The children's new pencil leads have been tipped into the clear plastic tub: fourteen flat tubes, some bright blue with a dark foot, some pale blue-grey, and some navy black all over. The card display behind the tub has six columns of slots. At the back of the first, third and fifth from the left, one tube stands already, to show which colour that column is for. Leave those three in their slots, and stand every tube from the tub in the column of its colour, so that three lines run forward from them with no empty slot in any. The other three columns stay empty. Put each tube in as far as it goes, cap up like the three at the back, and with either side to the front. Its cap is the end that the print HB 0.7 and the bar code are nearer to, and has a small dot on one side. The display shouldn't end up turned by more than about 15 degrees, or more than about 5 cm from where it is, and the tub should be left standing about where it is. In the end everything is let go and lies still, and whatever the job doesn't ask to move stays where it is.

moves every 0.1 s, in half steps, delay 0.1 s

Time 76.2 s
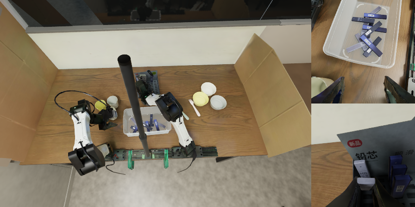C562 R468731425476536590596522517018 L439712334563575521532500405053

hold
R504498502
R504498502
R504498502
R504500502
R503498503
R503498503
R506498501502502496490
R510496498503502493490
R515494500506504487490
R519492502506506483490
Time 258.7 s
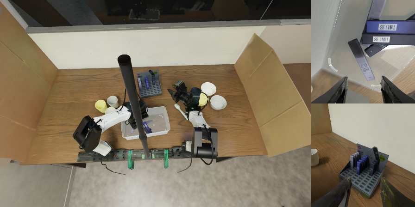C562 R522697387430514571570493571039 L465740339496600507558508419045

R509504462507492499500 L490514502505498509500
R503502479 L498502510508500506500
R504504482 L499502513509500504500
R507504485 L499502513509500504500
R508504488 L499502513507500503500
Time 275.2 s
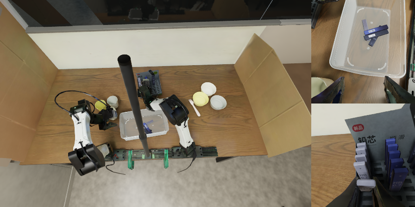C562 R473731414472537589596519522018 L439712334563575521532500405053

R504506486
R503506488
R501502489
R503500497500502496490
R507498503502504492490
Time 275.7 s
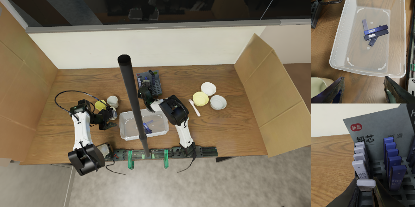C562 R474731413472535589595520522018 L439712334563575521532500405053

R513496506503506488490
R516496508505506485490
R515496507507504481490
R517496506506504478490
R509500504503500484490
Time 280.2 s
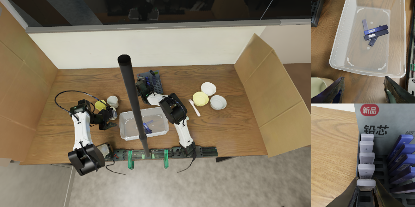C562 R472736416478557579596499527018 L439712334563575521532500405053

hold
R493504501498504499490
R488512501498506499490
R481510502498508499490
R477508498499510497490
R473508496499510497490
R468508492499508497490
R465508490498508499490
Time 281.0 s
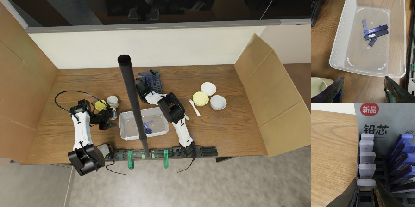C562 R471736418484556581598499521018 L439712334563575521532500405053

R464508488498506499490
R466500487
R472494485499500502490
R474494486498498504516
R474496486499496502516
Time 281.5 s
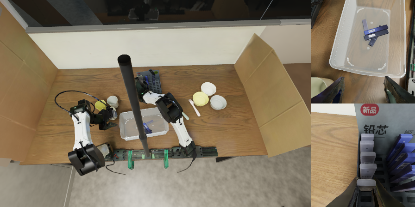C562 R469736419488556582599498516018 L439712334563575521532500405053

R474496486499496502512
R476500485
R478500485
R478500485
R487492476496496498500
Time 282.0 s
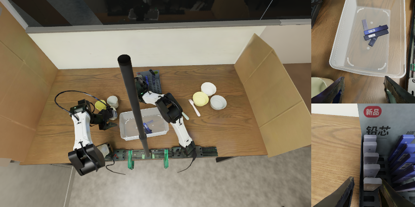C562 R468736419488556582599499516033 L439712334563575521532500405053

R501484470495500496500
R493454462497492501500
R479416455502486510500
R501394465507478519500
R528392478507470523500
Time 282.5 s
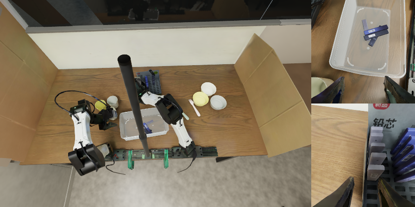C562 R466733413485559579598498520033 L439712334563575521532500405053

R562410489506466520500
R592428501505464518500
R603434492510460516500 L494516522479484521500
R599432477515456516500 L488534545458468542500
R595428456521450512500 L524530571459464556495
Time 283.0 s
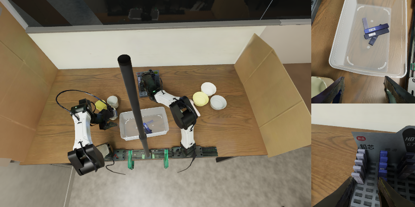C562 R480717414465551579593512534033 L440714336560578518533497406053

R596426441527448513500 L558516589467462562495
R596428421535444510500 L602502585486462553494
R595432405540444505500 L623490581506460545500
R590442383544444500500 L636488563520460529500
R584450367550444497500 L642488555527462517500
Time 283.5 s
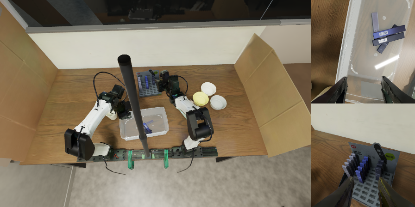C562 R505702406443531576582512557033 L461718349531595510539497408046

R576468361549452494500 L642498537529466505500
R569486360544458490500 L643506529529472496500
R553506381531472490500 L612536515523480493500
R542516405522482490500 L588562505518490495500
R519514436512488492500 L532594493507492503500
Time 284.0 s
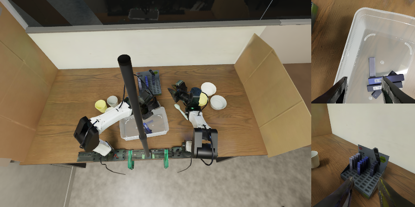C562 R523696385430512571570494571033 L492723353531591527546510412046

R505512460507490494500 L492618483499492511500
R499508473506492496500 L470604479495492515500
R501512478503494497500 L467584476494496517500
R502514481 L484544488498498510500
R502512481 L496518498
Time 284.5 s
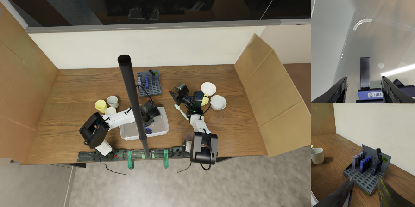C562 R524696381428511568567490573033 L489743348524594523548509413046

R502506486 L506500505506498501500
R502500492 L506498505506498501500
R500500496 L506500505506498501500
L506498505506500501500
L503500503
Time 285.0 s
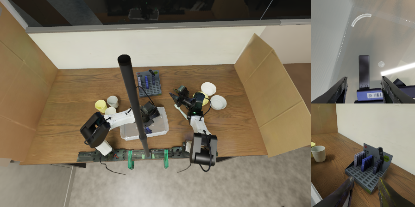C562 R524697379427511567566489574033 L489744348524594524548510413046

hold
hold
hold
hold
hold
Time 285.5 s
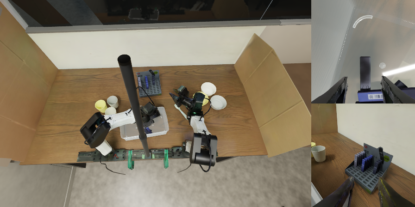C562 R524697379427510567566488574033 L489744348523594525548512413046

L513508510504500495500
L526516521510502489500
L513528510504502495500
L492538494496502505500
L489534490495502506500
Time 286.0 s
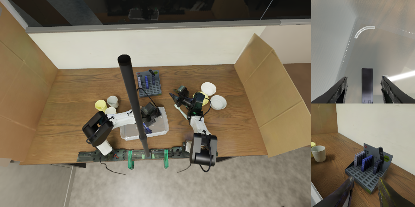C562 R524697379427510567566488574033 L492748351527592529548513413046

L495524497
L497518501
L496518500499502502500
L491520496497502503500
L489518495496500505500
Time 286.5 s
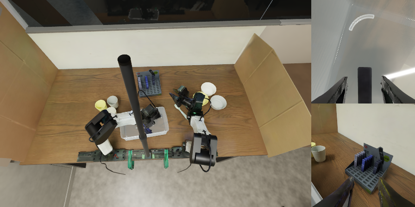C562 R524697379427510567566488574033 L491753350525593527548512413046

L489516495496500505500
L489516495496500505500
L489516495496502505500
L489516495496502505500
L489516495496500505500
L492514494496502505500
L492514494496502505495
L491514496496502505495
L489514495497500505492
L488514497497500505492
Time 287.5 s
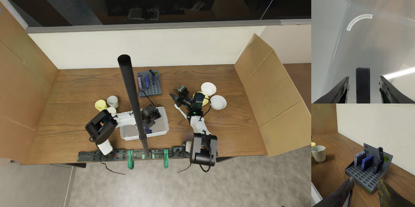C562 R524697379427510567566488574033 L492753349526593526548511413040

L487514500499500506492
L486512502499498506492
L486512502501500507492
L486512502501500507492
L483512503503498508492
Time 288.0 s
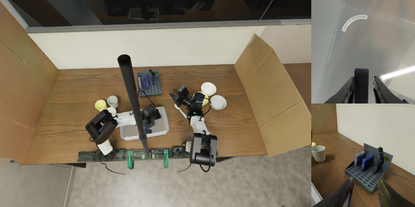C562 R524697379427510567566488574033 L492753348527593524547509412025

L483512503503498508492
L483512503502498510492
L483510503502498510492
L482510505502498510495
L482510505503498508495
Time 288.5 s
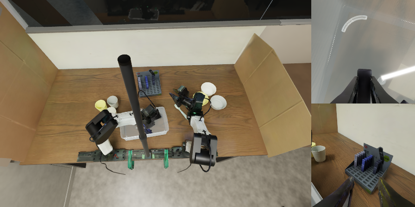C562 R524697379427510567566488574033 L493753348528593524547509412018

L483510503503498508506
L483510503502498510500
L485508504506500511500
L489506506508502512500
L491502509517512517500
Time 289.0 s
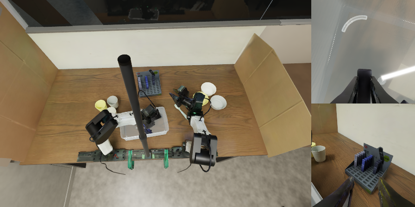C562 R524697379427510567566488574033 L493753348527593524547509412018

L497500512525520518500
L502498514531530519500
L508498515532538517500
L508496510530542516500
L510496507528546515500
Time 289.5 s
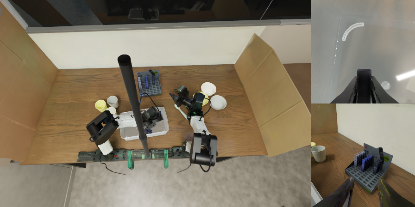C562 R524697379427510567566488574033 L494753350525591533535524409018

L510494502525548512500
L509492500520548509500
L504486495515544507500
L503480493509540504500
L487474481498528510500
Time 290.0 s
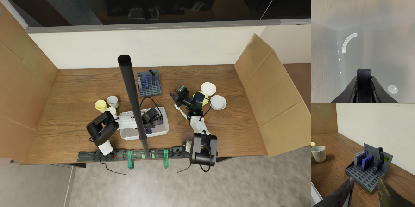C562 R524697379427510567566488574033 L496752352530586540507540409018

L473470468489520515500
L490428473481498498500
L520390490480480477500
L538370513476452456500
L546362534474430442500
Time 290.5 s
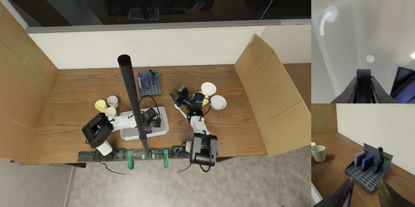C562 R524697379427510567566488574033 L489748345520594528500528404018

L530386531464418444500
L518408519456412447500
L515422511453412449500
L515422511452410451500
L514422513451408453500
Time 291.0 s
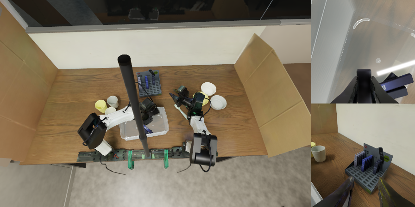C562 R524697379427510567566488574033 L489738348527595517553500415018

L514422513450408455500
L513424510449408459500
L513426510447408462500
L512428512446408464500
L510430511445408466500
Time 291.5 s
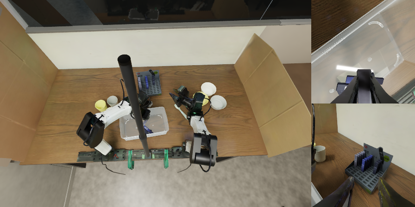C562 R524697379427510567566488574033 L486733349535594504588469465018

L514440509460436473500
L518448508478462476500
L523454508493482481500
L520458509498490486500
L516460512501494487500
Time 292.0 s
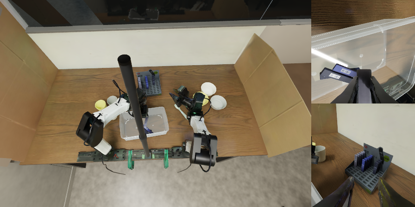C562 R524697379427510567566488574033 L485730349541591498591459502018

L516460512504498486500
L511466510503498488500
L506476505503500493500
L504482502
L502486501
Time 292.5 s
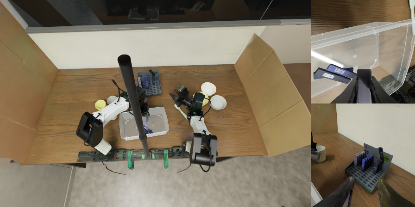C562 R524697379427510567566488574033 L487726350546589498589454504018

L500490500
L500494500
hold
hold
R479504484501494498500 L493492501479476497500
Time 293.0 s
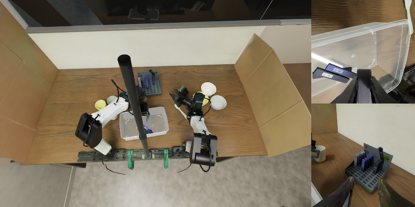C562 R524697379427510567566488574033 L487725350547588500588453504018

R457508469500486496500 L488484501460450492500
R428508442503476495505 L486476507446430488500
R409508425506468492505 L489476504438422487500
R404508412508462493506 L492476503432418486500
R409510407510462493500 L494474504429418487500
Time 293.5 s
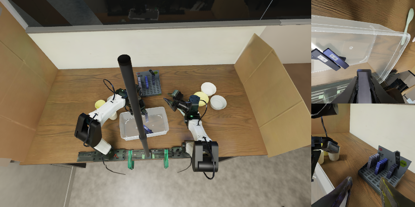C562 R513698369418511556555486583038 L484720351552585494578456544018

R417512404510462493505 L494476508433424489500
R426514404509464495500 L495478511436430490500
R445510419508472497500 L494486513449446492500
R458510434505476498500 L495496515461458493500
R476508462503486497500 L499506511473474496500
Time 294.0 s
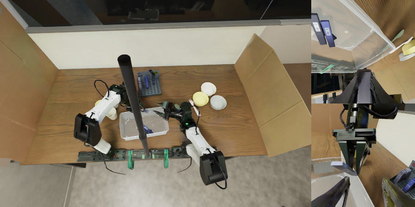C562 R497698349407509534532478592043 L481713353561579491546473584018

R488510483499494497500 L502512505481486498500
R494510493 L503514503487494500500
R495510496 L501516503489496499500
R495508496 L501516503491498500500
R495510496 L502518501491498500500
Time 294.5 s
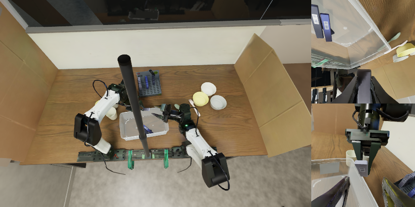C562 R495698347405509531528476593043 L481712354563577492539477589018

R496506498 L500516500493498501500
R498504499 L500510500
L499506497
L499506497
L499504497
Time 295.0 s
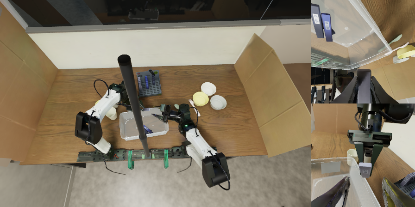C562 R495699346405510531528477593043 L481713354563577489538481590018

L499504497
L499504497
L499504497
L499504497
L499504497
L499504497
L499504497
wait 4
R491480514508508510500
R484460530517516521500
R474490523503514517500
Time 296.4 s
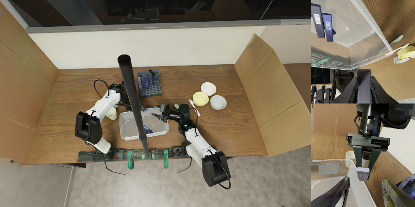C562 R494696347405505531529471591043 L481714354563577489538481590018

R470534513481510507500
R474542508479506502500
R478526510486506502500
R484512510490504502500
R489510506491502500500
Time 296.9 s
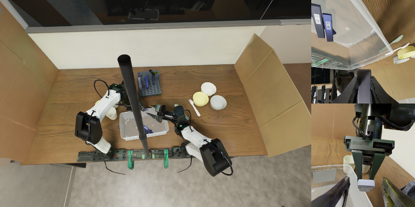C562 R487700348406503533531475592043 L481714354563577489538481590018

R496500505
R498494504
R500492504
R500492504
R500492504
R500492504
R500492504498502504491
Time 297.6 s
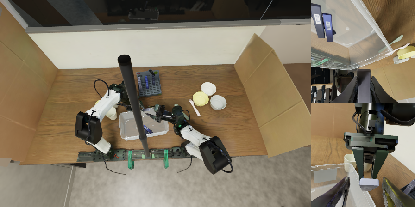C562 R486702348406504533531477592043 L481714354563577489538482590018

R498492504499502502491
R498494504501500503482
R499492502502500501482
R499494502502500501482
R500492500502500501486
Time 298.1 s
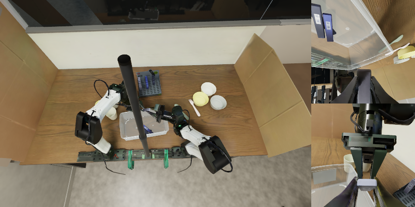C562 R486702349406504534533478592019 L481714354563577489538482591018

R498494499502498501487
R498492499502498501492
R500494500502498501492
R500494500502500501492
R500494500
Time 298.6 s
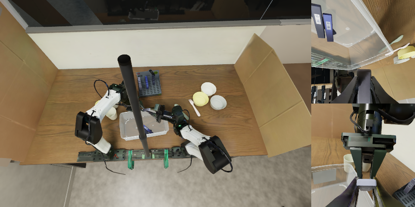C562 R486702349406504534533479592018 L481714354563577489538482591018

R500494500
R500494500
R500494500
R500494500
R500494500
R500494500
R500494500
R500494500
R500496500
R500496500
R500496500
R500496500
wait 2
L499500502500500500523
L499500502500500500523
R500504500 L500500500500500500512
R501522498495500496490
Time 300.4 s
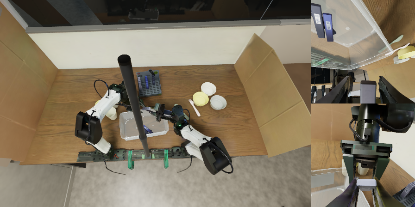C562 R486698349406501534533476591018 L481714354563577489538482591040

R501522498494500495490
R501522498494500495490
R501520498495498497490
R501514498
R501516498 L486486498512518499500
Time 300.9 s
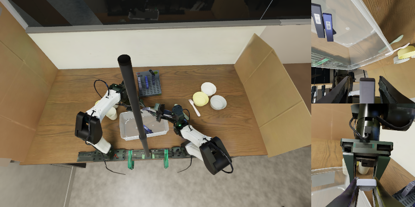C562 R486699349406502534533477592018 L481714354563577489538482591040

R501514498 L472472494521534497500
R502512496 L450466499548554491500
R503508499 L435468507573568485500
R505512546480526500490 L428474499586578485500
R508516592462548502490 L427474486593586486500
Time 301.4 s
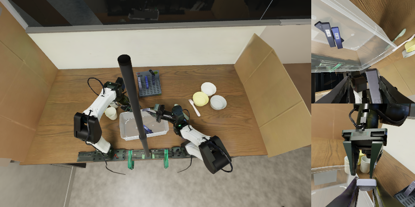C562 R486700348406503533531478592018 L473712353562578487553471579040

R506516635450566503490 L434482472594590488505
R498494656454574509490 L436490471593592490505
R496490661459580512490 L441492466593592495500
R499498658459582512490 L446492464595592495500
R503506651464582512490 L451494462596592498500
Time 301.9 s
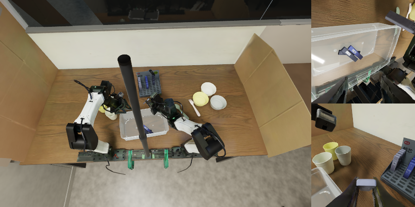C562 R485708369421520559560502580018 L458710350563578498576439522044

R504506643472582513490 L454496461595590500500
R502510629479580512490 L459498459594590502505
R503516616483576512490 L464500459595590504505
R499516603490568511490 L470500460595592509500
R494516594495562511490 L473500459594590511500
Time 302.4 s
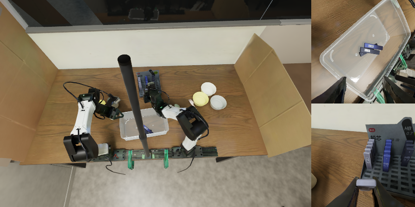C562 R482717396458537583591517539018 L445711342563577509568451446049

R480516581500544509490 L476502460587582512500
R469516572503530508490 L479506464583574512500
R474512556504520506490 L487504470564556510505
R479506545504512506490 L493502477548538507505
R481498531505508504490 L500498487530524501500
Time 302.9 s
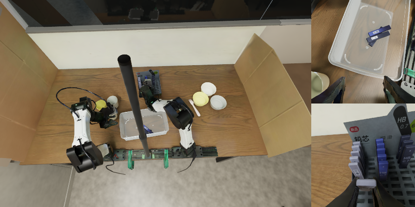C562 R478726409476540589597518518018 L439712336561577517542487410051

R481494522506506505490 L506498492519514498500
R480494515506506505490 L509496495511510496500
R479498512505504504490 L511496496507504494500
R476498509505504504490 L508494497504502495500
R479496508505504504490 L509494495504502495500
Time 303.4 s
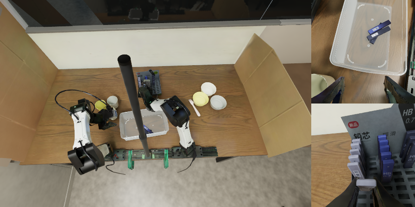C562 R476730411477540589597518517018 L438713335561577520533498405054

R481494507506504505490 L508496497504502495500
R485496504505504504490 L505498498
R488500503503504503490
R490502502
R490502502
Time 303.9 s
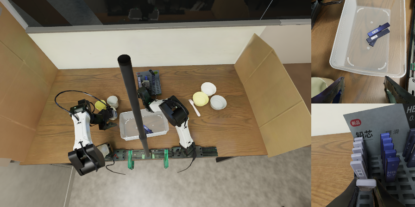C562 R474731411478538590597519516018 L439712334563575521531500405054

R492500503
R492502503
R492502503
R492500503
R495500502
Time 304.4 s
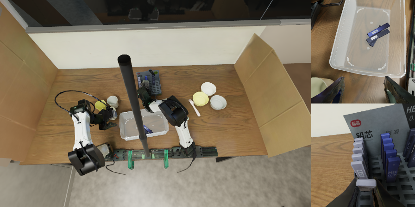C562 R474731411478537590597519515018 L439712334563575521531500405054

R497498503
R497494503
R497494501
R499494502
R499494502
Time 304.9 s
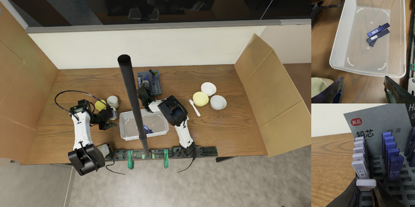C562 R473732411478537590597520515018 L439712334563575521531500405054

R499494502
R500496500
R500496500
R500496500
hold
R501500503501498503490
R501504503
R501506503
R502508501
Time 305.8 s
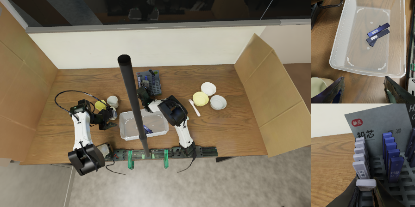C562 R473731412478537590597520515018 L439712334563575521532500405054

R502512501
R502514501
R502514501
R502514501
R503512499
